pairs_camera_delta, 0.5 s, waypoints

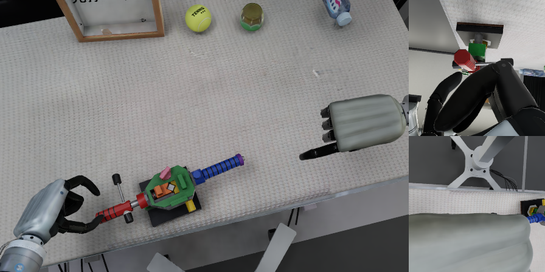R 223 26 617, -18 60 78, -93 15 -33, 95, tips -23 72 131, -31 155 135, -29 87 77, -41 86 60, -60 81 54. L -201 130 646, 86 -1 52, -26 -87 42, 39, tips 19 91 116, 42 122 140, 36 84 80, 49 85 63, 64 81 53. Camera 770, 0 -32 -95

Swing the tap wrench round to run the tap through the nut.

R: position x=+0 y=+0 z=+0 grip=+4 thumb thumb_x=+0 thumb_y=+1 thumb_z=+0 index index_x=+0 index_y=-1 index_z=+0 | L: position x=+5 y=+17 z=+5 rotation rx=+0.1 ry=-1.7 rz=-5.3 grip=-2 little little_x=+0 little_y=+0 little_z=+0
